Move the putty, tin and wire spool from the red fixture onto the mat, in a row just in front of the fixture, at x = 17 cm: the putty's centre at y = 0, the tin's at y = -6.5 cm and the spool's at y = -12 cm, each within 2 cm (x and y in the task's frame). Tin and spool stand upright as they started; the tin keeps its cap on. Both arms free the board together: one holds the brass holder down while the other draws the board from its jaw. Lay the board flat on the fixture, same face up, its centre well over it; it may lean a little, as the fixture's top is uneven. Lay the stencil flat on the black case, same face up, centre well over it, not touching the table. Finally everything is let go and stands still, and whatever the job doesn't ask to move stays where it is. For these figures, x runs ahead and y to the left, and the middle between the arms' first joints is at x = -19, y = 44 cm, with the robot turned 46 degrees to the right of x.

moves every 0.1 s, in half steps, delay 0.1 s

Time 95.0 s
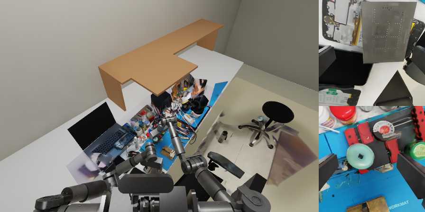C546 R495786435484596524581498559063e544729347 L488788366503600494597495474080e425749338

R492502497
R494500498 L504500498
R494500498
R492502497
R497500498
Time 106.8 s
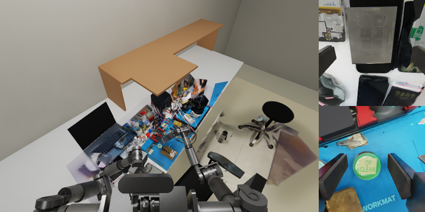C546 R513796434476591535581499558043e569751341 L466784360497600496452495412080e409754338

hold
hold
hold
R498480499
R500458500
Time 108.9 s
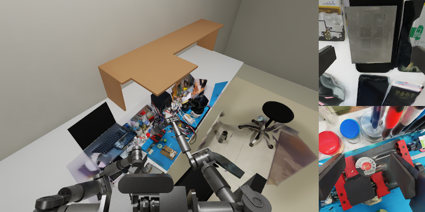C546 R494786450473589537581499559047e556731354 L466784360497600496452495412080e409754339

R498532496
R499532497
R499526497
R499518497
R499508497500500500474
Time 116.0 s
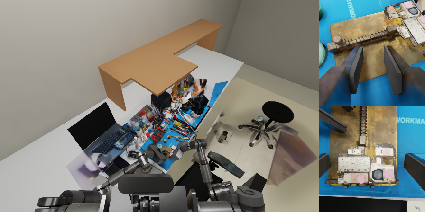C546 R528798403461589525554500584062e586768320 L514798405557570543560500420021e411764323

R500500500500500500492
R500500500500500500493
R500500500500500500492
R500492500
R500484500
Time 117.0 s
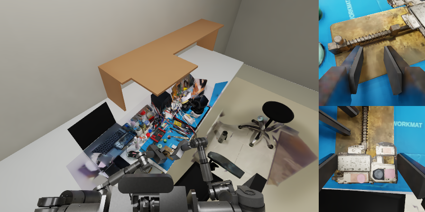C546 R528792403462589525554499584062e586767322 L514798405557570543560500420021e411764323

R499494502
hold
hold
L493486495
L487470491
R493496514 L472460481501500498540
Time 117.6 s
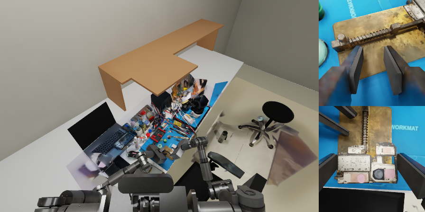C546 R528792403462589525554499584062e584765325 L512796404556571543560500420021e408765322

R487492530 L457456468501500498540
R473486554 L437460454500500500538
R460482572 L428462446500500500519
R444484578 L431468448
R432490577 L438470453e472520456
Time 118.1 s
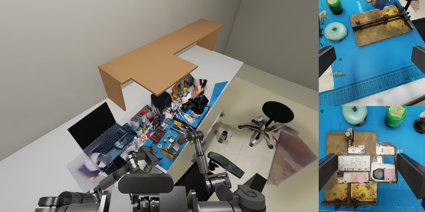C546 R520789418462589525555500584062e578758335 L497784393556571543560500420080e399769317

R426494576e437444554 L455480467e489518459
R425494577500500500490e437436554 L475486476
R425492570 L488494489
R433492566
R449494550 Le513504487
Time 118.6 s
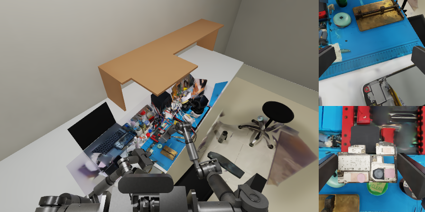C546 R502790438462589525555500583062e566744348 L490781387556571543560500420080e396771311

R462494537 Le517504485
R481508521 L504498498
R493516507
R500514500
R500504500
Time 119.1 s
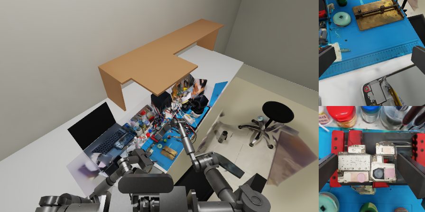C546 R497791443462589525555500584062e561735353 L490781387556571543560500420080e397772310

hold
hold
hold
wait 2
R500508500
R498514499
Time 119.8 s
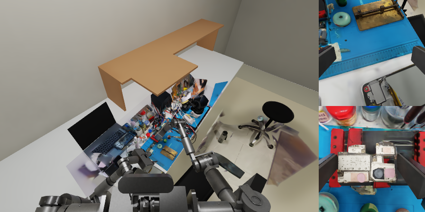C546 R497792443462589526555499584062e561736353 L490781387556571543560500420080e398772310

R499514497
R501514498
R500508500500502500514
R500502500500502500514
hold
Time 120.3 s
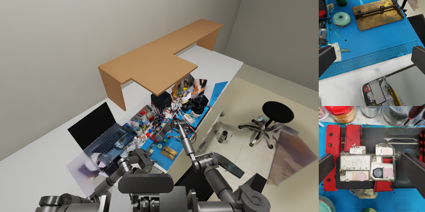C546 R497794443462589526555499583075e561736352 L490781387556571543560500420080e398772310

hold
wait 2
R500480500
R500460500
R511444495
R521432487
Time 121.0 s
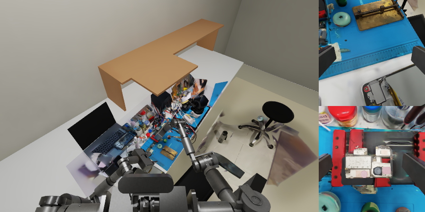C546 R497787442462589525555500584075e562737352 L490781387556571543560500420080e398772310

R543442476
R560456466
R551474472
R535484480
R518494491
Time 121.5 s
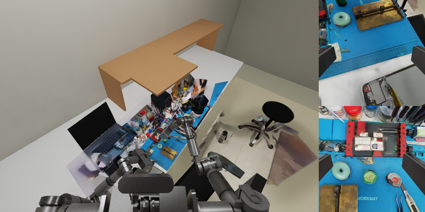C546 R508776435462589526555499584075e567741350 L490781387556571543560500420080e398772310

R506500499
hold
hold
hold
hold
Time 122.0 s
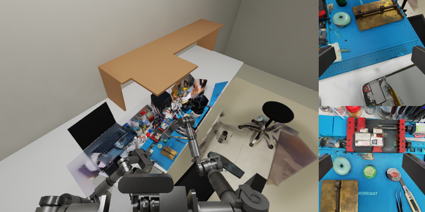C546 R509776435462589526555499584075e568742350 L490781387556571543560500420080e398772310

hold
hold
hold
hold
hold
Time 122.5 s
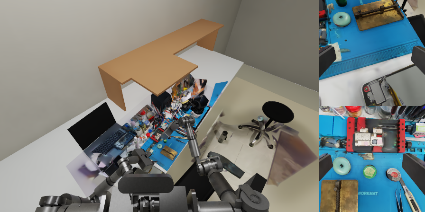C546 R509776435462589526555499583075e568742350 L490781387556571543560500420080e398772310

hold
hold
hold
hold
hold
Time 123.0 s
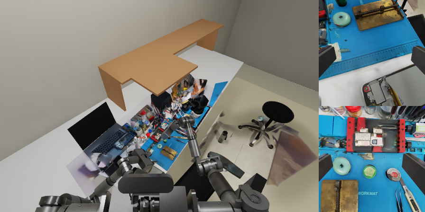C546 R509776435462589526555499583075e568742350 L490781387556571543560500420080e398772310

done
